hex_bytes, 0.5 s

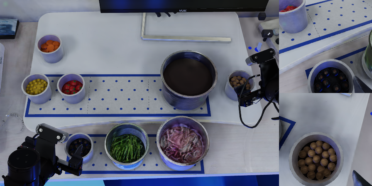R 317 767 474, -29 71 64, 92 1 40, 87. L -191 798 310, 31 50 81, 94 -1 -35, 87. Camera 857, 1 86 50, 100 -1 0

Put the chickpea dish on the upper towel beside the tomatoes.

7BF8039588008008000167FF806805800800800002
